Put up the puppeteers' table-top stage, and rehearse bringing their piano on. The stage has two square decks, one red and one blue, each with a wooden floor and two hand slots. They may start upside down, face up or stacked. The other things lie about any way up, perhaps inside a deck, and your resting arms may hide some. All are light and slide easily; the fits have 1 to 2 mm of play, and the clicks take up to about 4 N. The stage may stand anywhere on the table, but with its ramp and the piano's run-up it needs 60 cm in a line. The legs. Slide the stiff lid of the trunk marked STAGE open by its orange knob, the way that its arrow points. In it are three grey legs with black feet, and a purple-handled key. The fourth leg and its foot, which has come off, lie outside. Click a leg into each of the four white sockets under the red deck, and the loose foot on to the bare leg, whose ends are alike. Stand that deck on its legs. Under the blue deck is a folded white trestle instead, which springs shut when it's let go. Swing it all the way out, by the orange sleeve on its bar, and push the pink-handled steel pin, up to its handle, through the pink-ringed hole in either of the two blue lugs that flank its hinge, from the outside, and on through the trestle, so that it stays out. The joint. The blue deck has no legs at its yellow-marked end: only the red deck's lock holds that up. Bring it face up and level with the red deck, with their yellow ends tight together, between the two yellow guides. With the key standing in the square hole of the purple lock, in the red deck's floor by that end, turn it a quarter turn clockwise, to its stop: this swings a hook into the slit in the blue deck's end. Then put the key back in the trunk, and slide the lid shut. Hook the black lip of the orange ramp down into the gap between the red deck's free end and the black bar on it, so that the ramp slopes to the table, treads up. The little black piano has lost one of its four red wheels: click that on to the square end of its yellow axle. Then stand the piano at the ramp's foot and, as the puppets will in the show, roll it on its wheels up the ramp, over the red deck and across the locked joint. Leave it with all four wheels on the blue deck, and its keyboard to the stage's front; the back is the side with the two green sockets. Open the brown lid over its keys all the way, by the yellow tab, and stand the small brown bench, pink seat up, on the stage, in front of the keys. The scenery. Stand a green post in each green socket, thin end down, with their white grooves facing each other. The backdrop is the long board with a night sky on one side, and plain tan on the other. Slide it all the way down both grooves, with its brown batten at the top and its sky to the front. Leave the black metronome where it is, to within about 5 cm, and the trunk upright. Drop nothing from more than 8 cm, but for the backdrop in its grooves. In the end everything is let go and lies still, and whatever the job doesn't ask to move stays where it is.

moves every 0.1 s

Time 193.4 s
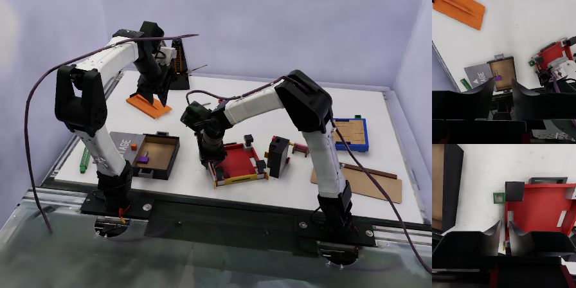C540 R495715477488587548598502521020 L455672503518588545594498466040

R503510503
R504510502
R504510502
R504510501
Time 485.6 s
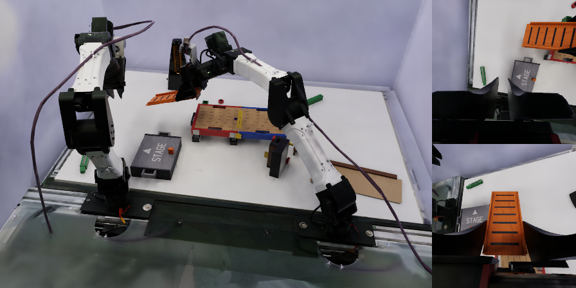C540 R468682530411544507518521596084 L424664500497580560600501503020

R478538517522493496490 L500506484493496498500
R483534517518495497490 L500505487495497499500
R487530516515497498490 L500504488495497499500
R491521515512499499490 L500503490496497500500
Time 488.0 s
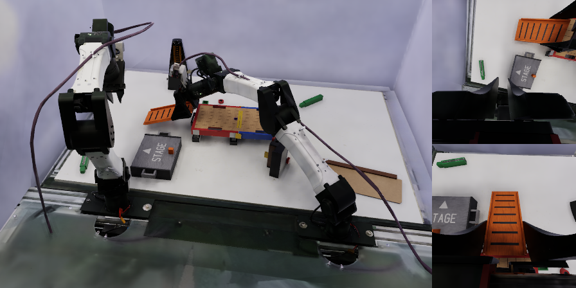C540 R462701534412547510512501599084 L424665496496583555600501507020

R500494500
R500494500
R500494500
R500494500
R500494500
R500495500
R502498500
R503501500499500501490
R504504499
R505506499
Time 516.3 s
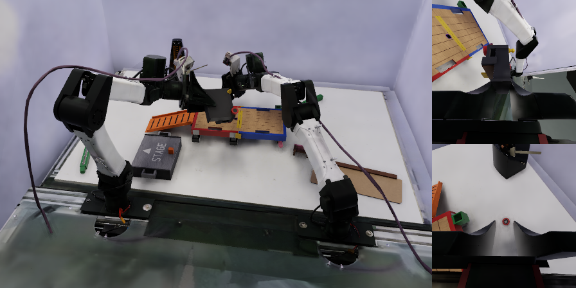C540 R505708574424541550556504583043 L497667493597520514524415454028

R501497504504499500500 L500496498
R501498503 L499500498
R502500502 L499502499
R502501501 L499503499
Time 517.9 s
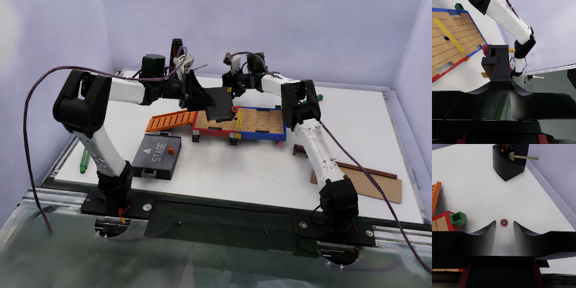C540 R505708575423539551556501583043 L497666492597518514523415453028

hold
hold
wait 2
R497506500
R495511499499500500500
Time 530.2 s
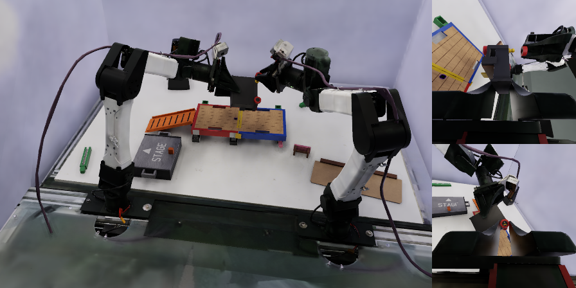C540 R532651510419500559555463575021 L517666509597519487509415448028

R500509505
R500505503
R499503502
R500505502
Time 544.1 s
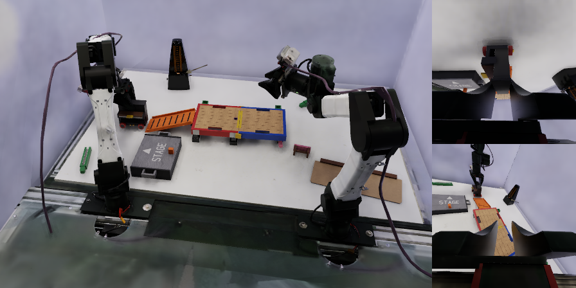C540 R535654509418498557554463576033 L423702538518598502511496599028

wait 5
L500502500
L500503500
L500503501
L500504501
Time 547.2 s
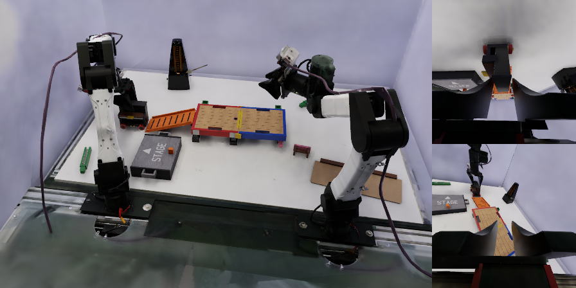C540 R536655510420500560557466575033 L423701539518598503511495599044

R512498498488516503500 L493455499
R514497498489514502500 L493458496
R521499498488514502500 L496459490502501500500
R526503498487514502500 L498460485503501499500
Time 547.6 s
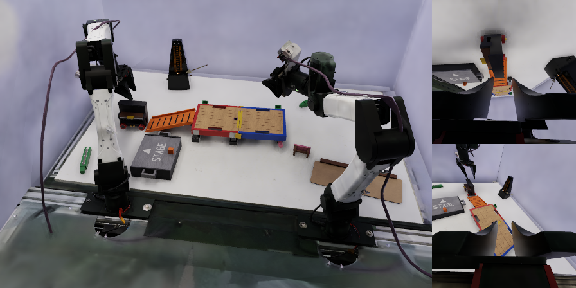C540 R539654509429504570566472570033 L423690540517598506511492599044

R531504496487514502500 L499453484506501499500
R526503497490511502500 L498455488508501500500
R530502496490511502500 L499448489511502500500
R533503495490511503500 L501447489512502500500
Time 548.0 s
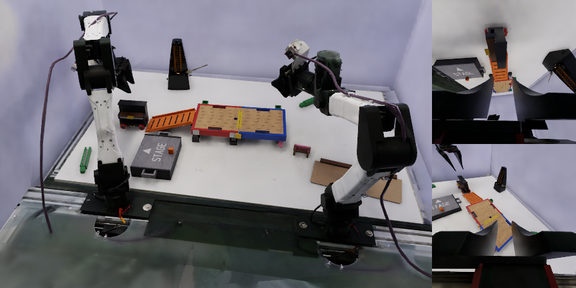C540 R547654509437511577574479564033 L423680537517598512510487599044

R540503493488513503500 L502444488513503500500
R531500494491510503500 L501455490510503500500
R529499493491509502500 L501453488511503500500
R531502492490509502500 L501453485512503500500
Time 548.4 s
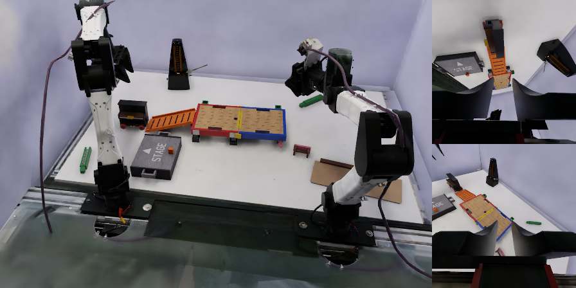C540 R558654508446516583581484556033 L425668535516597520511478597044

R539503491489511502500 L502449483513504500500
R529502491491508503500 L502456486512504500500
R525502491491508503500 L503453485514505501500
R522503491490507503500 L503455483514506501500
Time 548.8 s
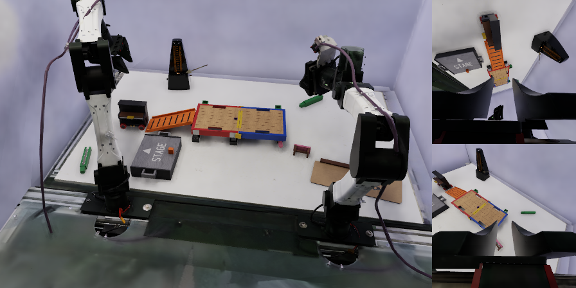C540 R568655507455522587587488548033 L426658532516594529512469594044

R528502491489509503500 L504451481516506501500
R521500492492507503500 L502458485513505501500
R518503492490509503500 L503455485517507502500
R516506492488511504500 L503455485519510503500
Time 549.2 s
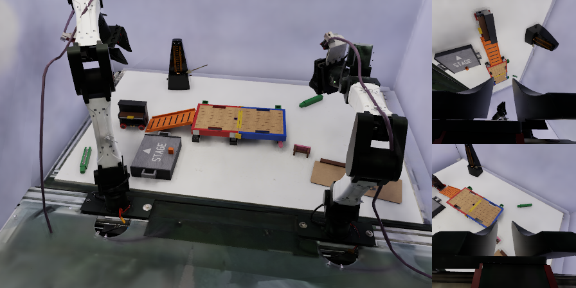C540 R576654506463529588591494540033 L427646527517590540516457589044

R516504493489511503500 L502463488517510503500
R514504495487514504500 L501462490520512505500
R510507496485516504500 L501464495522514507500
R505509497487513504500 L499467501525516509500
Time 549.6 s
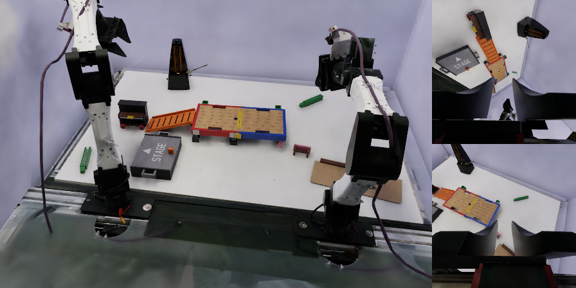C540 R580653505474537589596498529033 L428636522518584552525445580044

R502510497490509503500 L497469504526518511500
R502511496493505502500 L495474509527518513500
R501508497496503502500 L493476513527519514500
R499504499498502502500 L492480517527519515500
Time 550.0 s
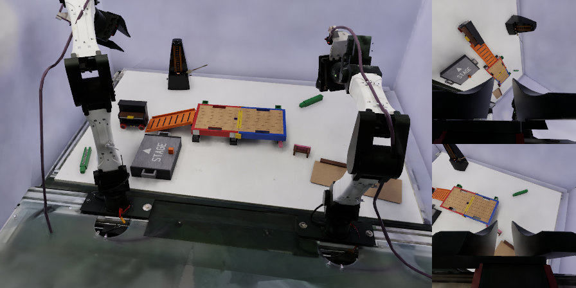C540 R581655504479542588597500523033 L428632522520574564540435564044

R498502500 L491479519527519517500
R498502500 L490480520528519518500
R498502499 L490480520528519519500
R499502499 L489481520528519521500
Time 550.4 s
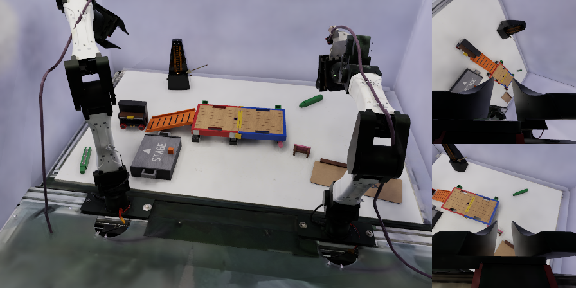C540 R580655504479542588597502522033 L426631525521565573557431545044

L488480520528518522500
L487481520528518523500
L486481520528517523500
L486481519528517524500
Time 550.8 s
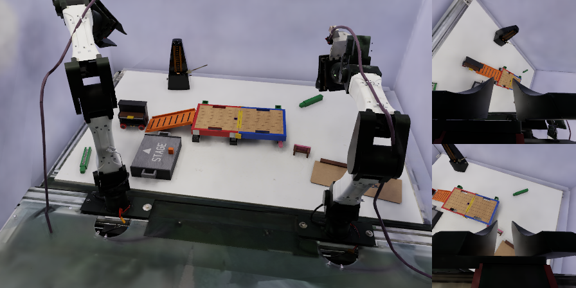C540 R580655504479542588597502522033 L423631529523555580572435524044

L486481519528516525500
L487481518528516526500
L486480518528515526500
L486480517528514527500
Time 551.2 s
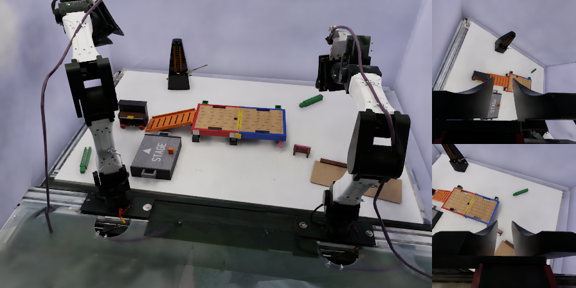C540 R580655504479542588597502522033 L420631532524545586585447504044

L485480517528514527500
L485481515528513528500
L485480514528513528500
L485481513528512529500
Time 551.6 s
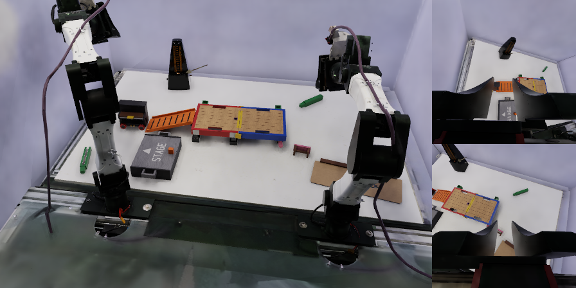C540 R580655504479542588597502522033 L417632536526535590593465487044

L486480513528512529500
L486480512527511530500
L486480511527511530500
L486481509527510531500
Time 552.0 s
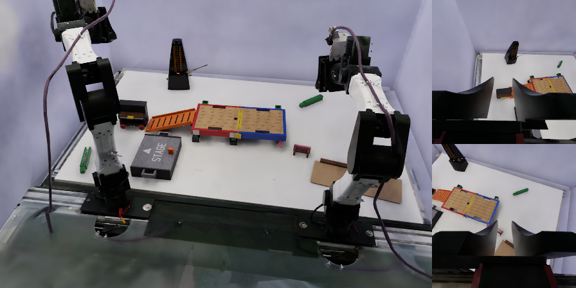C540 R580656504479542588597502522033 L413633539528525593596488474044

L487483507526509531500
L487484506526508531500
L487483506526508531500
L487485505526508532500
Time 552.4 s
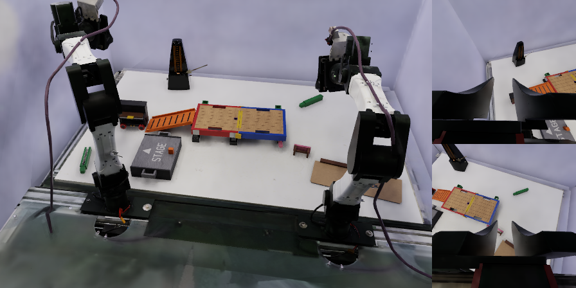C540 R580656504479542588597502522033 L411635540530517594594510468044

L487486505525507532500
L488490504525507532500
L488492503524506532500
L487498503524505533500
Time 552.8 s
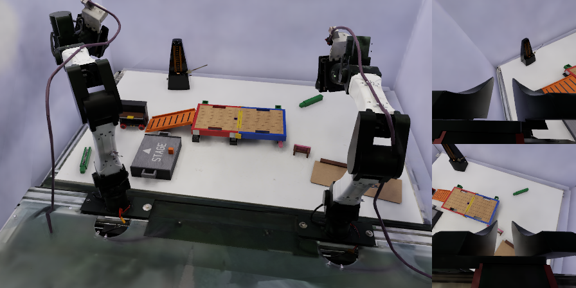C540 R580656504479542588597502522033 L408638542532510594587537466044

L487502503523505533500
L486512504520504531500
L486521505517504528500
L486526507513503524500
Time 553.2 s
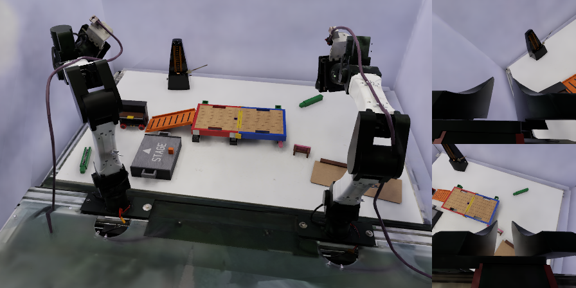C540 R580656504479542588597502522033 L405644542535505594574561470044

L487533508508502518500
L488533507505501514500
L489535506503500511500
L490524504503500509500
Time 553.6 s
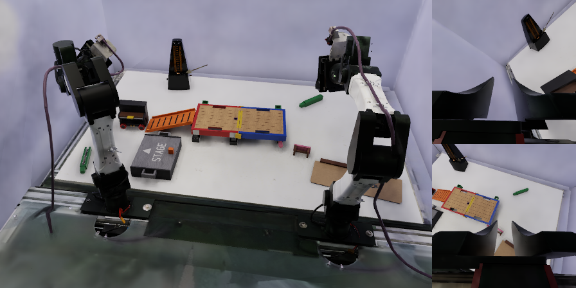C540 R580656504479542588597502522033 L403659543535508593566568469044

L491527504501500506500
L491530504499499505500
L491539503497499503500
L492532503497499503500
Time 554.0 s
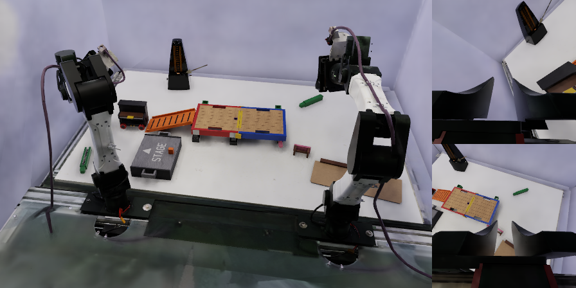C540 R580656504479542588597502522033 L402667544536512593566567466044

L492533502496498502500
L493533501496497501500
L493542500494497500500
L494535500495498500500
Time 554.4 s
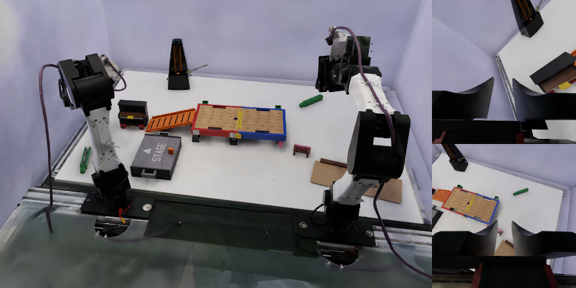C540 R580656504479542588597502522033 L402681543534520592569561461044

L494534499495498500500
L496533498495498500500
L497539497493498500500
L497535497494498500500
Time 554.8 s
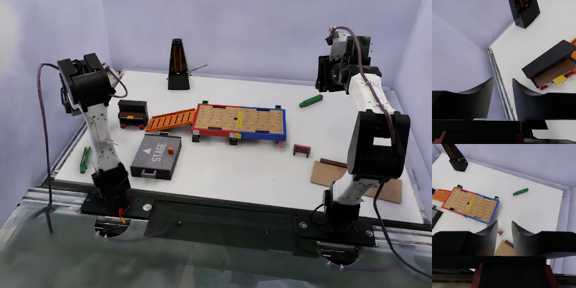C540 R580656504479542588597502522033 L401691542533527590572555457044

L498530497495499500500
L500524497496499501500
L500522498497500501500
L500521498497500501500
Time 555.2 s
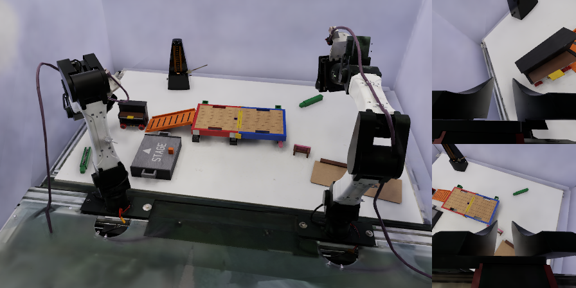C540 R580656504479542588597502522033 L402699540533532589574550455044

L500518498498500501500
L500515499498500501500
L500513499
L500512500499500502500
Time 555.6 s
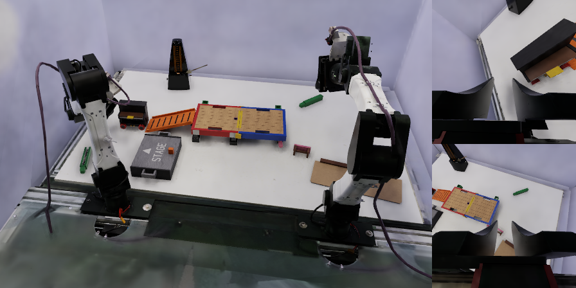C540 R580656504479542588597502522033 L402703539533535588575547454044

L500513499
L500512500499501502500
L499509501
L498506502
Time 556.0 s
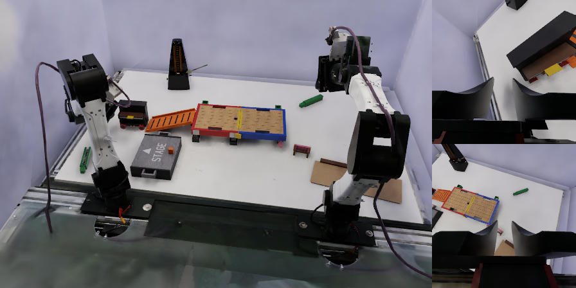C540 R580656504479542588597502522033 L403705539532536587575546453044

L498504502
L498503502
L498502502
L498502502
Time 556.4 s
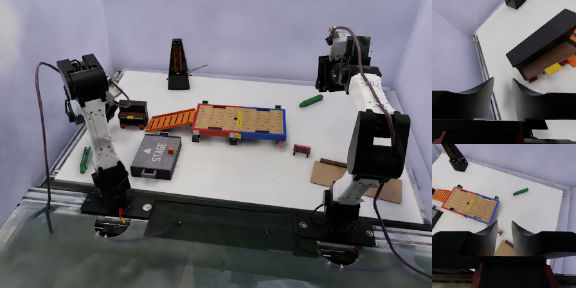C540 R580656504479542588597502522033 L403706539533537587575546453044

L498502502
L498499502
L499497502
L499496502
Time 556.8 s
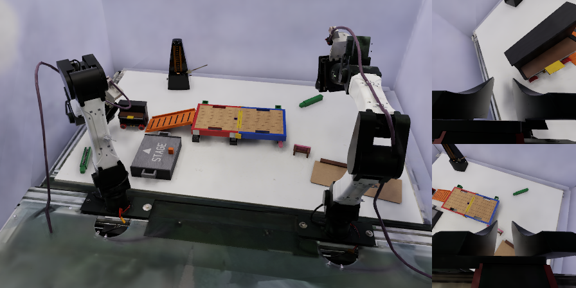C540 R580656504479542588597502522033 L402707539533537587574547452044

L499496502
L500497501
hold
hold
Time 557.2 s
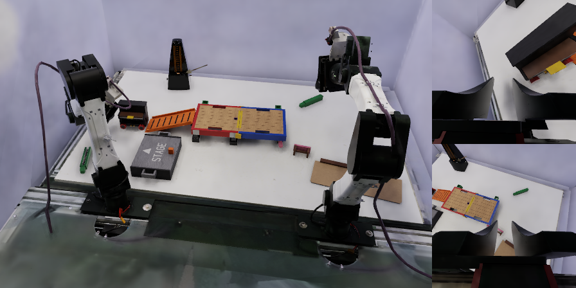C540 R580656504479542588597502522033 L402706539532536587574548453044

hold
L500499500500500499460
L500499500500500499460
L500499500500500499470
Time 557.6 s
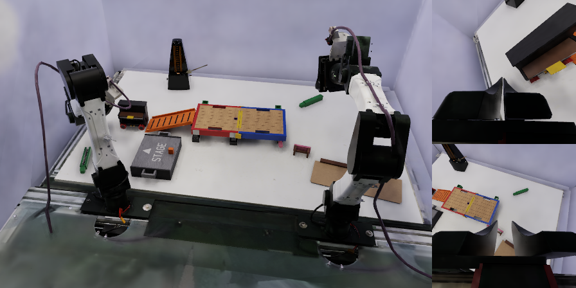C540 R580656504479542588597502522033 L402706539532536587574548453000

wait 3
L508499500
L515499499
L518500498
L519501496
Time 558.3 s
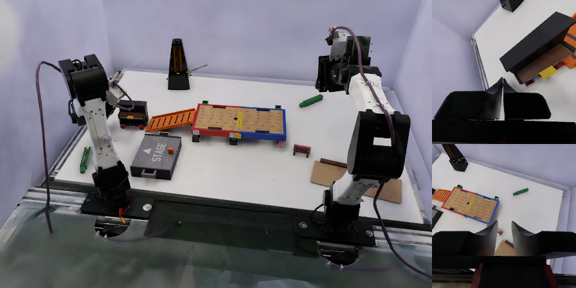C540 R580656504479542588597502522033 L407707539535536586573547450000

L512498496
L507495498501496500500
L505494498501496501500
L506495498501496501500
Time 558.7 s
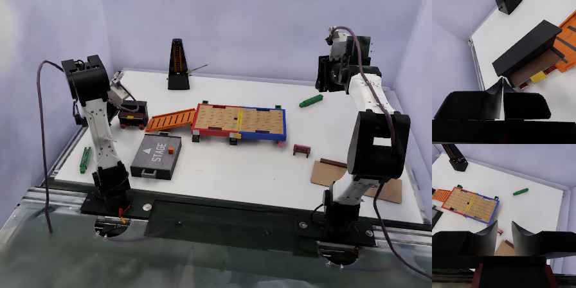C540 R580656504479542588597502522033 L410707539535536586573547450000

L507496497500497501500
L507495497501497501500
L506496498500497499500
L507497497500496498500
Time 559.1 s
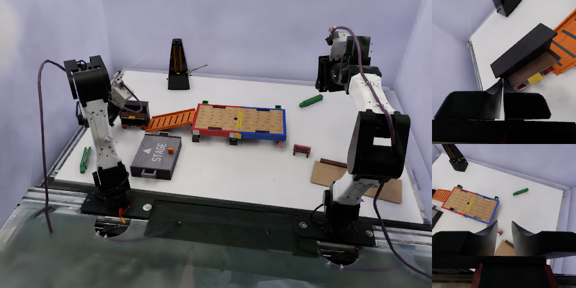C540 R580656504479542588597502522033 L413707538536536586573546450000

L507498497500496496500
L508498497500497495500
L508498497500497495500
L508498497499497494500
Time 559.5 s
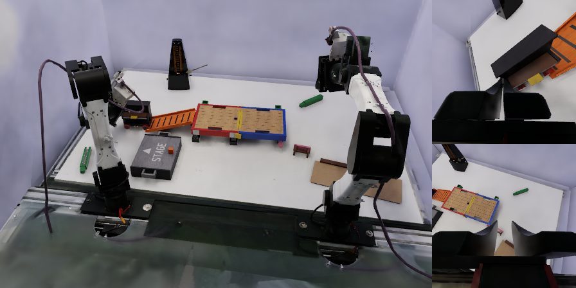C540 R580656504479542588597502522033 L414707538536535587576544451000

L510500497499498494500
L510500497499498493500
L508500497499498495500
L505500497499498497500
